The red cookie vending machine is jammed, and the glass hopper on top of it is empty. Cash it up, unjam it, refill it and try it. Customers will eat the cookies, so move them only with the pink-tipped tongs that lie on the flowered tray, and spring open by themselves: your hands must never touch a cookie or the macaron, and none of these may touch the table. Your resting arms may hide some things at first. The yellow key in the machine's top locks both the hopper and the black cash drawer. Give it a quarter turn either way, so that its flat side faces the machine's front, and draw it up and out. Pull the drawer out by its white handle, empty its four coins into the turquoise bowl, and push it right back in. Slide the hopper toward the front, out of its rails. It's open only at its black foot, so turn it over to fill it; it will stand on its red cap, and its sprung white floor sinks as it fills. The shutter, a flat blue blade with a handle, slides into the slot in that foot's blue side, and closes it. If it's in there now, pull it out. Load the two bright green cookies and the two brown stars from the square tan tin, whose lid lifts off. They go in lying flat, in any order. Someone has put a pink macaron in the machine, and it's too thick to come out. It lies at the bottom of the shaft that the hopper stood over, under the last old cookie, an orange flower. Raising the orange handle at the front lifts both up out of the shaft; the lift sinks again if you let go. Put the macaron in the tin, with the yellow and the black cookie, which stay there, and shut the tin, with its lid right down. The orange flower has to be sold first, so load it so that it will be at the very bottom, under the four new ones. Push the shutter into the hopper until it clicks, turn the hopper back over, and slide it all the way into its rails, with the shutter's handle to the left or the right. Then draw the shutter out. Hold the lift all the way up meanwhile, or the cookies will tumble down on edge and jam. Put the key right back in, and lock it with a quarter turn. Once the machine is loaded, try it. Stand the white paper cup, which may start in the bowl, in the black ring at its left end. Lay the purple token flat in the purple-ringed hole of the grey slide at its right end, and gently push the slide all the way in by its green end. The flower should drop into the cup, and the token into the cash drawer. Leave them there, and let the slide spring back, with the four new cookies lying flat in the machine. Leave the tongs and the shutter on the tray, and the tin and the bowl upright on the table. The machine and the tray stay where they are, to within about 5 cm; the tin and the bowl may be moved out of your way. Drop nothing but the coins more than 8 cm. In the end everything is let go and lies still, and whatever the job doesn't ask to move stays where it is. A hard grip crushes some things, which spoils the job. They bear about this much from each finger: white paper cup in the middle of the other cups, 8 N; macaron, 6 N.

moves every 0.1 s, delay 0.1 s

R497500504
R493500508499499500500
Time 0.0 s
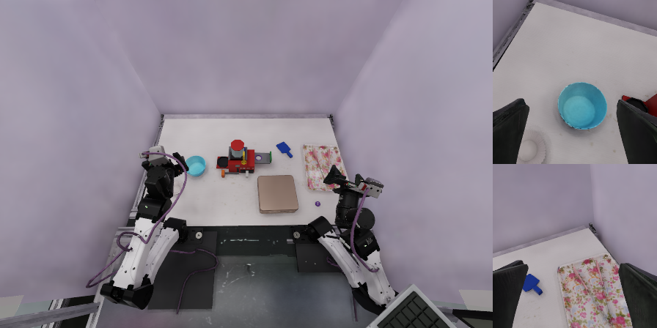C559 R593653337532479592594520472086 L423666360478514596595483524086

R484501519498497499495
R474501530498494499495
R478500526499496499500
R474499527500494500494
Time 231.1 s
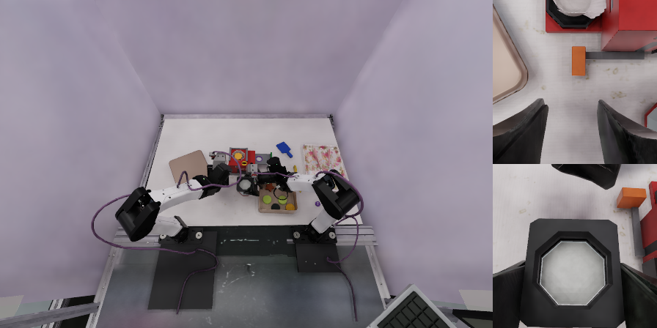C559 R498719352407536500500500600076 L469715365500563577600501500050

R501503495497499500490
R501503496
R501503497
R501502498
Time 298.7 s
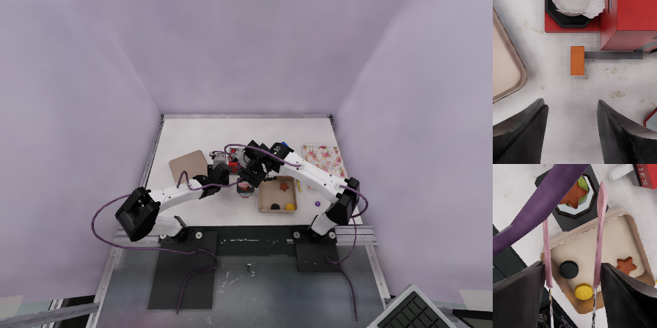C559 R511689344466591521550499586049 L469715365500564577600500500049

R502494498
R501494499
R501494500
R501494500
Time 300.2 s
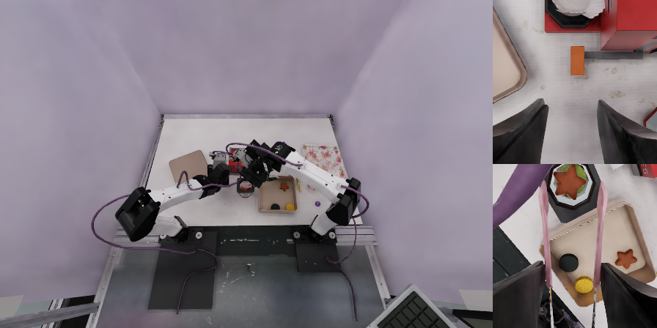C559 R517689344468593521554500584049 L469715365500564577600500500049

R535501509504514504500
R534504511504514504500
R541512511503516502500
R532508509503513502500
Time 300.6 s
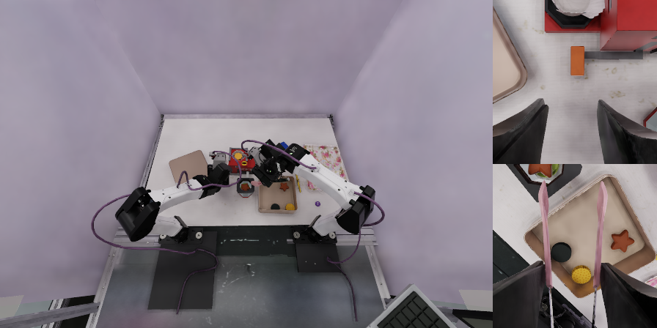C559 R529691345471592526566500575049 L469715365500564577600500500049

R531506509503512502500
R532507510503512502500
R536510510502513501500
R537510509502513501500
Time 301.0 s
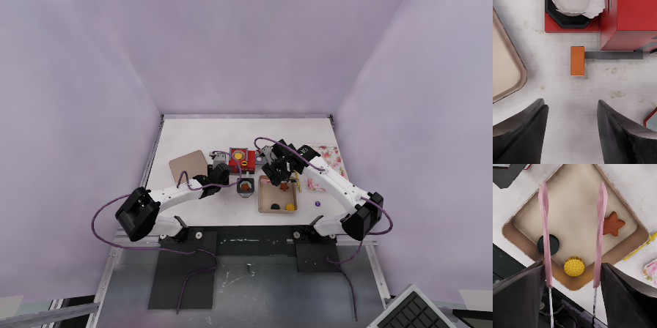C559 R539694347475592529575500566049 L469715365500564577600500500049

R530508507503510502500
R524507506503508502500
R518505505503506501500
R514504505503504501500
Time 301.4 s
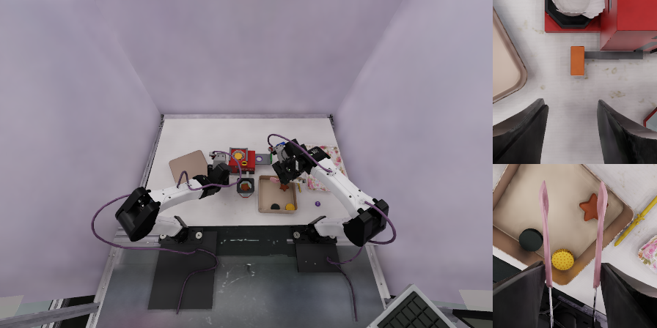C559 R548696349479592532583500556049 L469715365500564577600500500049

R512505504503503501500
R512505504503503501500
R511504503503503501500
R510503504503502501500
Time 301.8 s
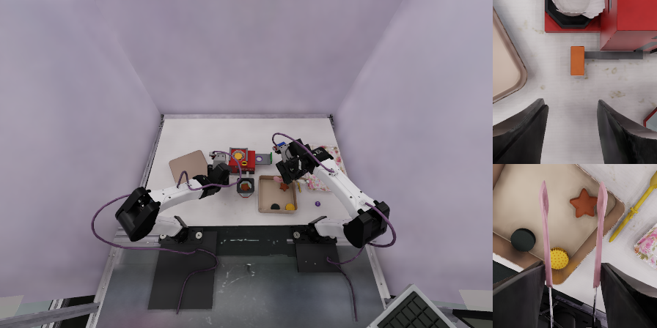C559 R552697349481593532585499553049 L469715365500564577600500500049

R510503503503502501500
R510504503502502501500
R507503502502501501500
R503502501
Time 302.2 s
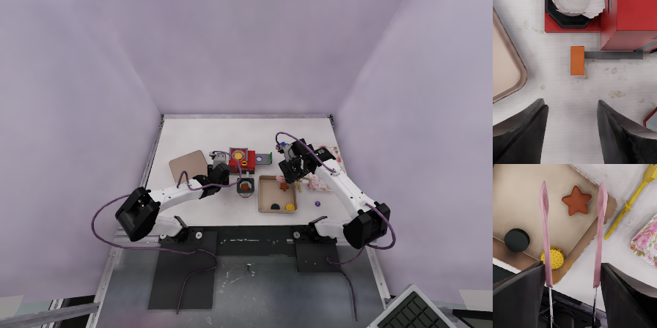C559 R555698350482593533587499550049 L469715365500564577600500500049

R501502500
R500502500
R500502500
R500502500
hold
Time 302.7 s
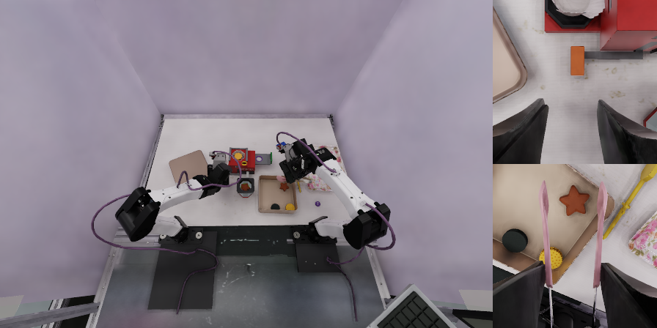C559 R555698350482593533587499550049 L469715365500564577600500500049

hold
hold
hold
hold
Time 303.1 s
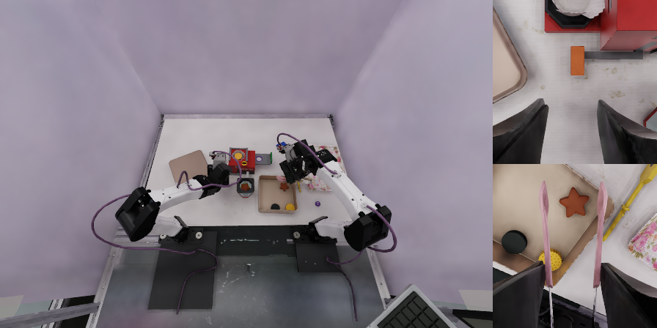C559 R555698350481592535586499550049 L469715365500564577600500500049

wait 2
R501500497500504500500
R502500494501507501500
R503502489501512501500
R504503485501516501500
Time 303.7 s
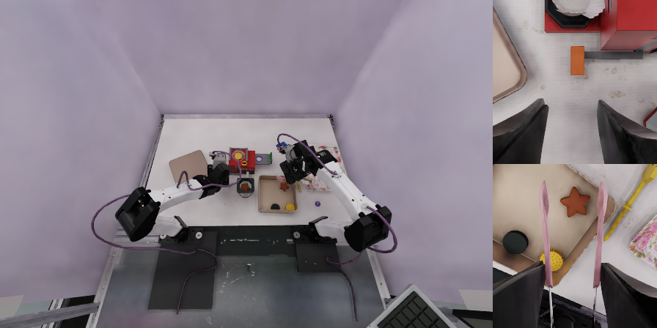C559 R555699349481592535588500548049 L469715365500564577600500500049

R504504484501517500500
R503505485500516499500
R501504490500511498500
R501503495500507498500
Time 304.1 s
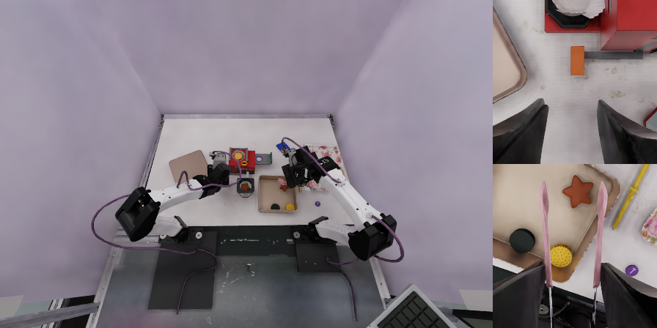C559 R556700344484591538593502536049 L469715365500564577600500500049

R501507499500504498500
R501511501501503498500
R500516502502502498500
R499518504503502499500
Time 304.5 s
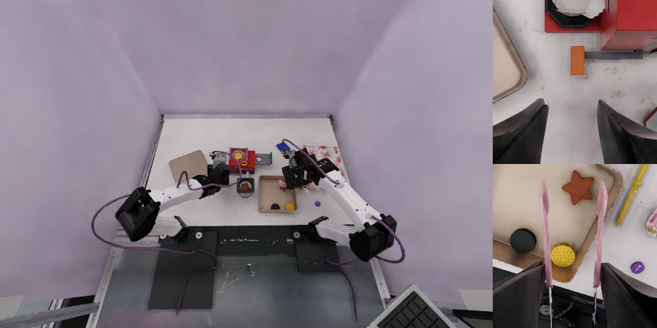C559 R556703343485592537594501534049 L469715365500564577600500500049

R499518504503502499500
R498518505503502499500
R498517505503502499500
R498516505503502499500
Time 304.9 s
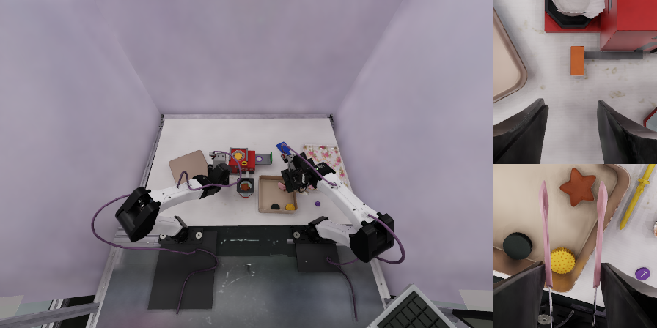C559 R556710343485592537594501534049 L469715365500564577600500500049

R498512505503501499500
R499510505503501499500
R499508505503501499500
R499509503
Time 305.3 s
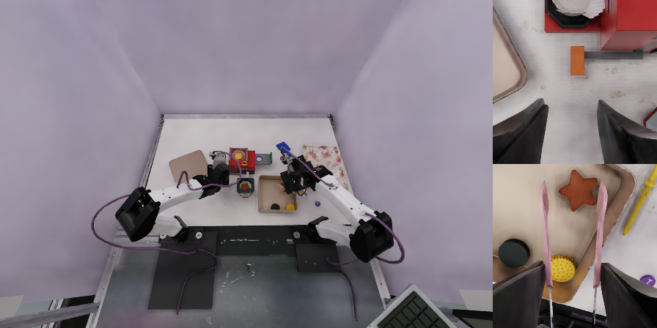C559 R556714343485591538594502534049 L469715365500564577600500500049

R499508503
R500508502501501498500
R500507502
R500506501
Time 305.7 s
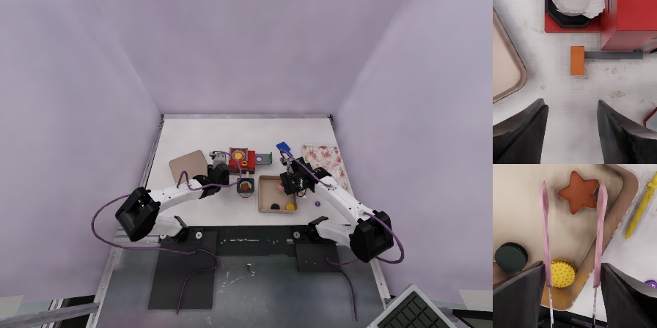C559 R556716343485591538594502534049 L469715365500564577600500500049

R501505500
R501503500
R501502500
hold
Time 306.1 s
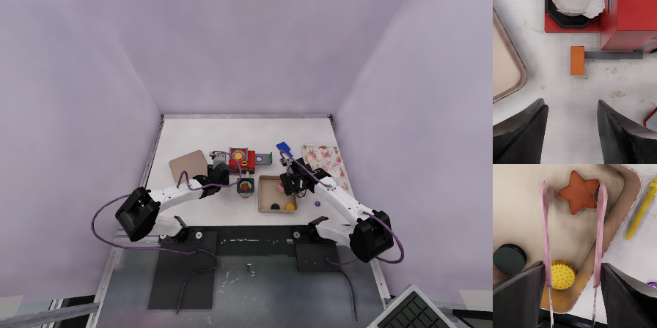C559 R556717343485591538594502534049 L469715365500564577600500500049

R500501501500501497494
R500501501500501497494
R500501501500501498495
hold
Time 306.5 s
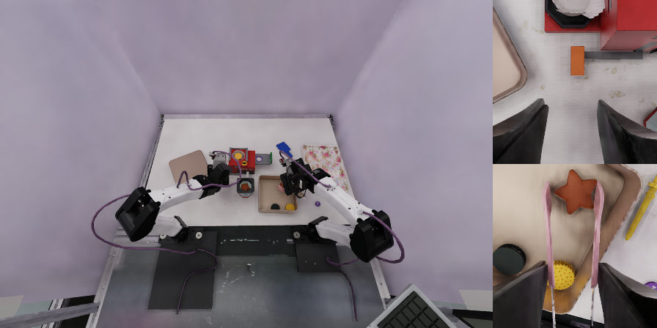C559 R556717343486591538594500534044 L469715365500564577600500500049

hold
hold
R500499501500500500493
R499499501500500500493
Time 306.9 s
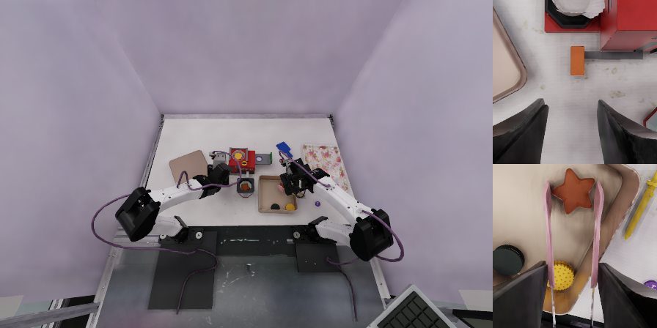C559 R556718343487592538594499533042 L469715365500564577600500500049

R499498501500500500495
R499498501
R499498501
R499498501
R499498501500500500490
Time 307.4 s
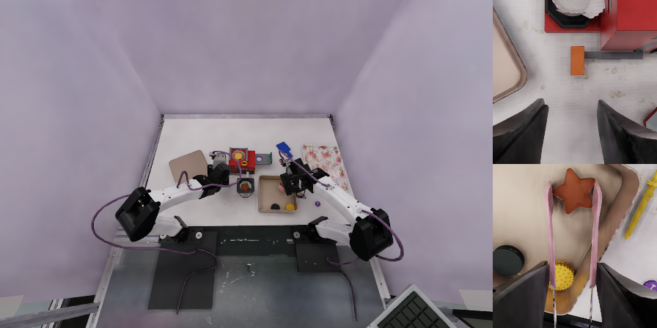C559 R556718343487592538594499533041 L469715365500564577600500500049

R500498500
hold
hold
hold
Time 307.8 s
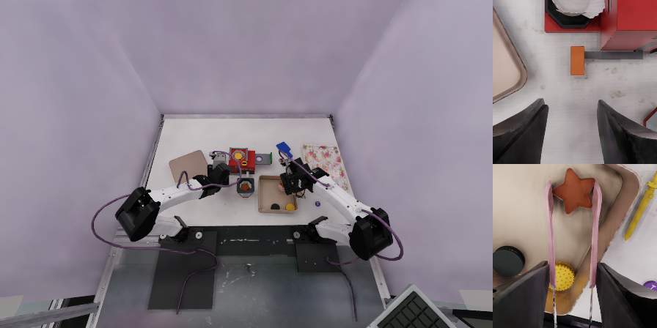C559 R556717343487592538594499533040 L469715365500564577600500500049

hold
hold
hold
hold
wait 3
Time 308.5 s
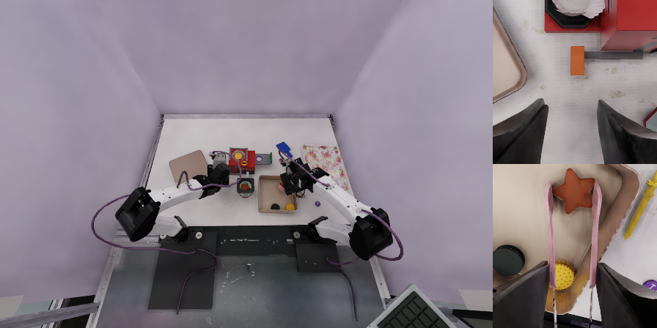C559 R556717343488592538594499533040 L469715365500564577600500500049

hold
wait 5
R501495498
R502490496499500499490
R502479496
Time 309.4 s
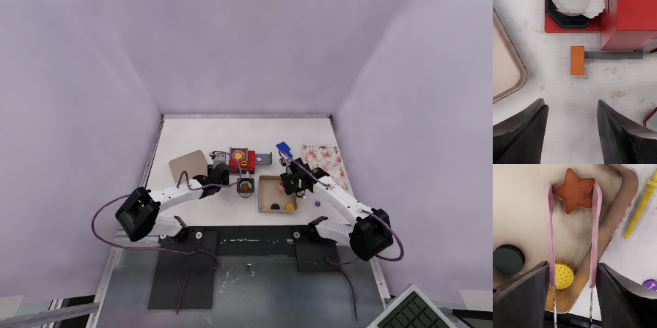C559 R556716343487592538594499533040 L469715365500564577600500500049

R502471496498500499490
R503467495
R503467493497500498490
R497466491496496498490
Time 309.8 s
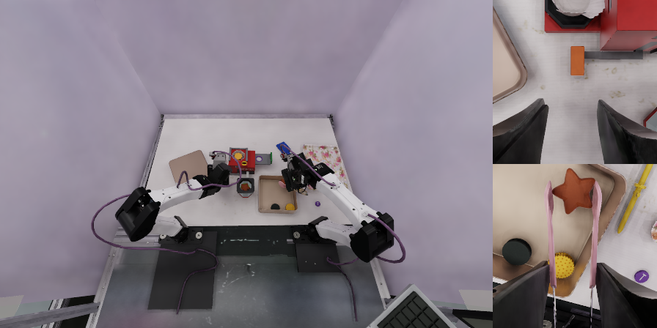C559 R556705344487591540594500533040 L469715365500564577600500500049

R490463491496493498490
R473462492496485498490
R461466492496479498490
R455479491495476497490
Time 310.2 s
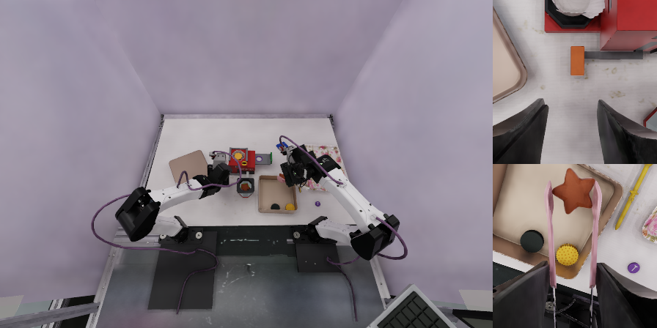C559 R548690344481590540590500543040 L469715365500564577600500500049

R456489491495476497490
R465497492495480497490
R464498493496480498490
R461496494497479499490
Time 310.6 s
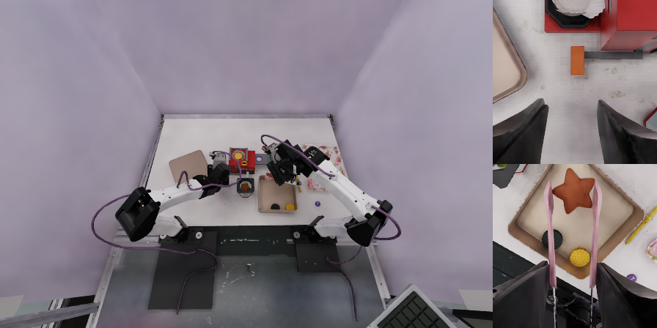C559 R537686343476591535580498560040 L469715365500564577600500500049

R462496495498480499490
R462501495498480500490
R466506495497482499490
R468508496497483499490
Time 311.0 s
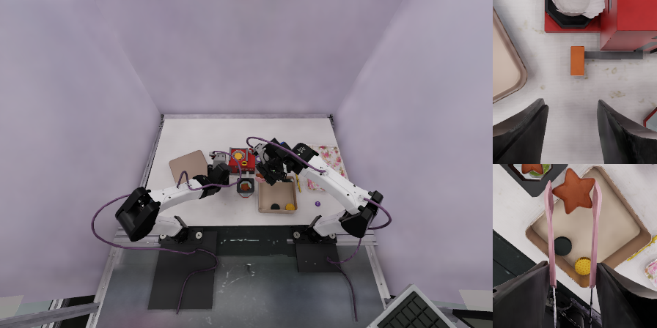C559 R526684343471591530568498573040 L469715365500564577600500500049

R470507497498485500490
R477507498498488501490
R481508498498490501490
R482508499499491502490
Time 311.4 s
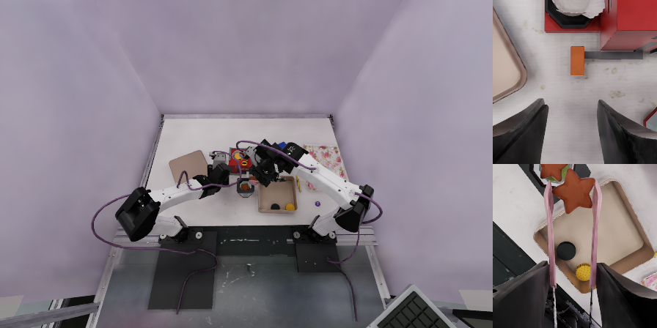C559 R521685342469591526560498580040 L469715365500564577600500500049

R481509499499492501490
R480510499499492502490
R481511499498493502490
R481511500498493502490
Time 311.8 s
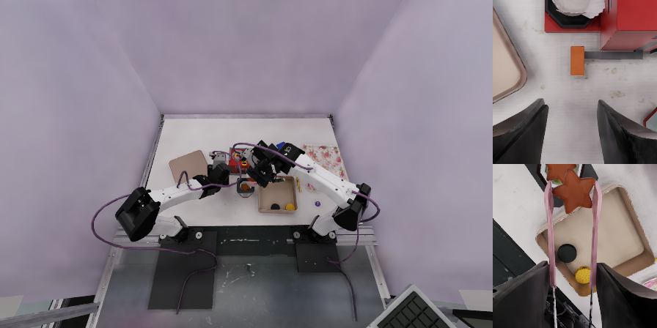C559 R518686342468592524556497583040 L469715365500564577600500500049

R482510500499493502490
R484509499499494501490
R486507500499495502490
R488506500499496502490
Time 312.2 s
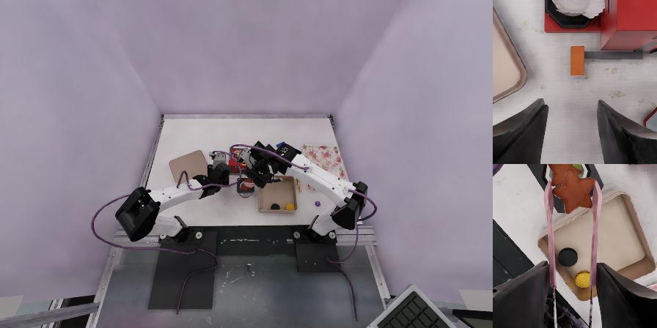C559 R516687342468592523554497584040 L469715365500564577600500500049

R490506501499497502490
R490506501499497502490
R490506500499497502490
R491506500498497501490
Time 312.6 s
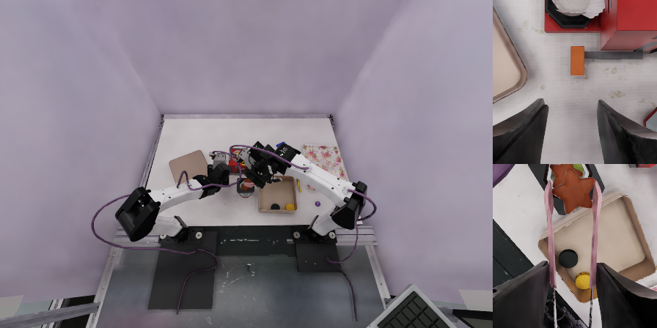C559 R515687342467591523553498585040 L469715365500564577600500500049

R494505499
R497503499
hold
hold
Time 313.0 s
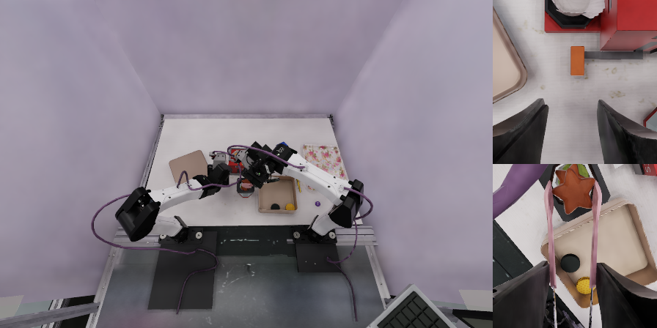C559 R513689342466592521551500586040 L469715365500564577600500500049

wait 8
R499501501
R496504502501500501490
R494508503
R492512504
R494516503
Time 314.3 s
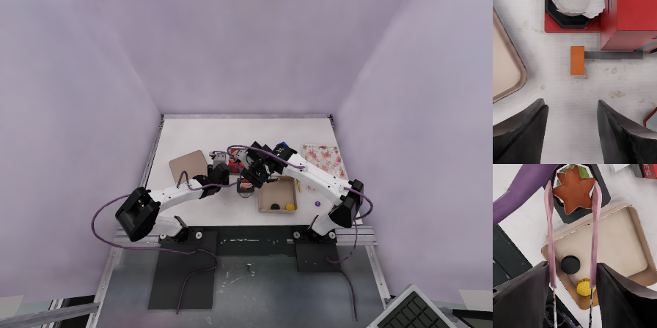C559 R512689343464591522551499586040 L469715365500564577600500500049

R497520501
R500522500
R501520500
R501515500
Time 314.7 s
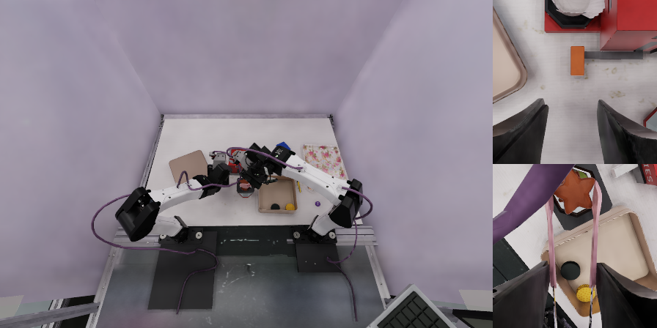C559 R512692343464591522551500586040 L469715365500564577600500500049

R501511500
R501509500
R501508499
R502509499499501498514
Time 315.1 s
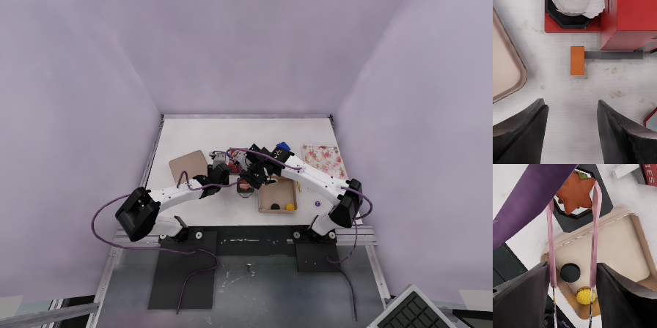C559 R511693343464591522551499586040 L469715365500564577600500500049

R502509499499501498508
R502508499499501498506
R502506499
R501503500
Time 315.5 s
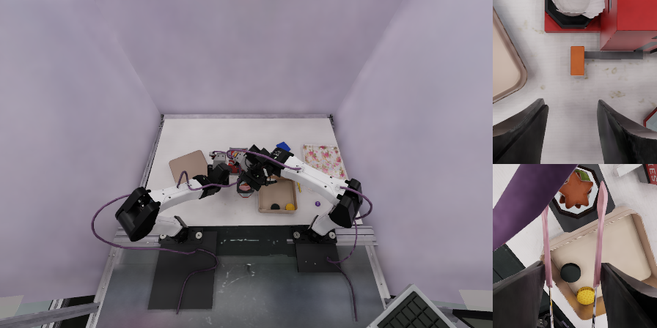C559 R512695343465591521551500586049 L469715365500564577600500500049

hold
hold
hold
hold
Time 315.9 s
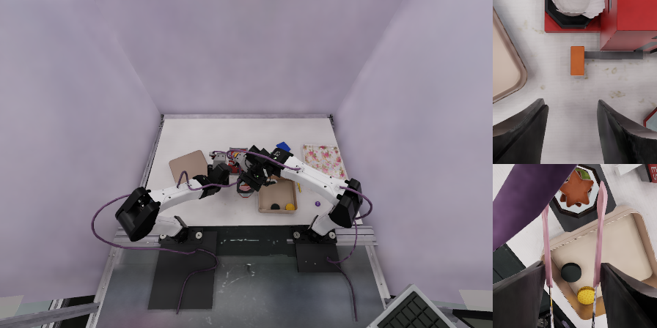C559 R512695343465591521551500586048 L469715365500564577600500500049

hold
hold
R501495499
R503490498500500499500
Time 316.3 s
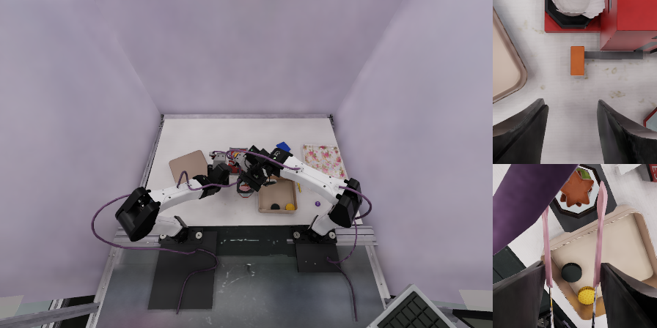C559 R512695342465592521551500586048 L469715365500564577600500500049

R503483499
R502475499
R501475500
R501480500
R504489498
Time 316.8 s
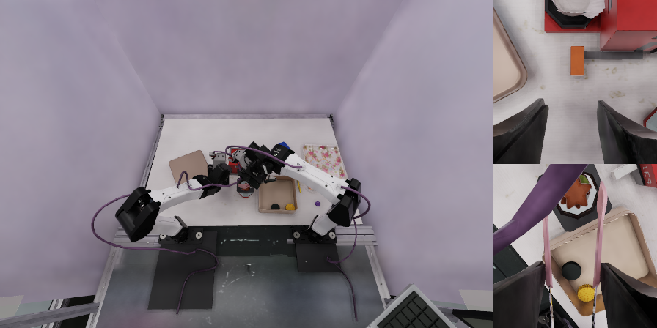C559 R510689343464591522551500586048 L469715365500564577600500500049

R505495497
R505496497
R504495498
R504495498
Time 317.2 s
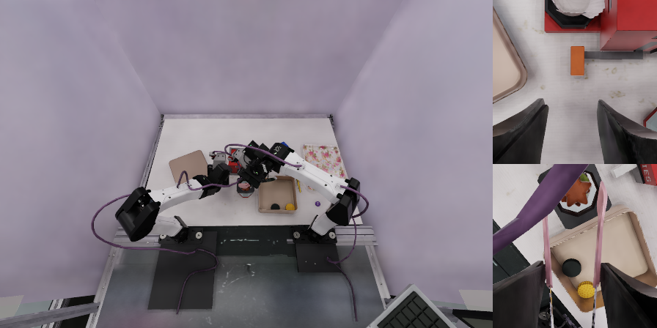C559 R511689343465592521551500586048 L469715365500564577600500500049

R503495499
R503495499
R502496499
R501498499
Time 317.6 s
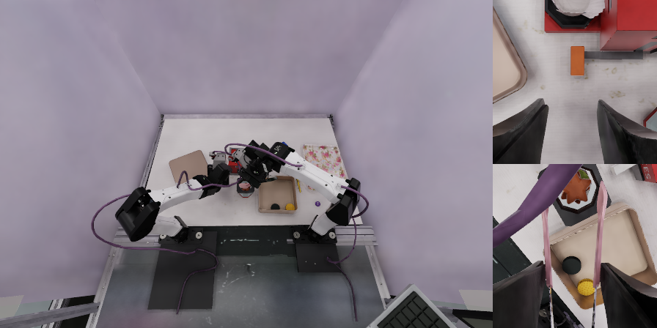C559 R511688343466592521551500586048 L469715365500564577600500500049

hold
hold
hold
hold
